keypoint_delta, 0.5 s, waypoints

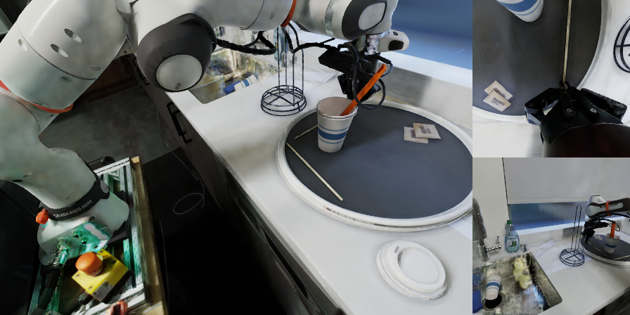R 294 421 622, 1 100 1, -46 -1 89, 4. Camera 464, -11 68 73, 99 16 0

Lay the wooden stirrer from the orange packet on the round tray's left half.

R500500500510500481490500519
